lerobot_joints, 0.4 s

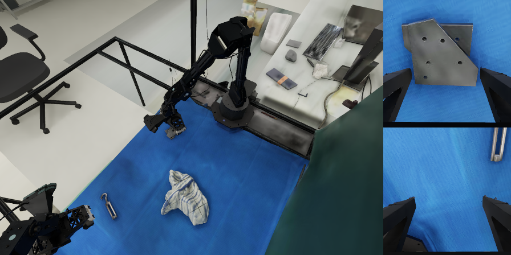R joints 40 -16 40 0 65 -33, -160 -277 132, -1 -1 -100, 29 96 -1, 65. L joints -39 8 39 0 42 -17, -186 230 19, 0 0 -100, -93 36 0, 65. Camera 131 -87 761, -29 42 -86, 83 56 0
{"right_j1.pos": 40.2, "right_j2.pos": -15.5, "right_j3.pos": 40.5, "right_j4.pos": 0.0, "right_j5.pos": 64.7, "right_j6.pos": -33.4, "right_grip.pos": 99, "left_j1.pos": -38.5, "left_j2.pos": 8.4, "left_j3.pos": 39.4, "left_j4.pos": 0.3, "left_j5.pos": 41.6, "left_j6.pos": -17.4, "left_grip.pos": 100}

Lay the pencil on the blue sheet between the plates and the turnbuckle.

{"right_j1.pos": 40.2, "right_j2.pos": -15.5, "right_j3.pos": 40.5, "right_j4.pos": 0.0, "right_j5.pos": 64.7, "right_j6.pos": -33.4, "right_grip.pos": 100, "left_j1.pos": -37.1, "left_j2.pos": 2.0, "left_j3.pos": 39.6, "left_j4.pos": 0.7, "left_j5.pos": 48.2, "left_j6.pos": -16.6, "left_grip.pos": 100}
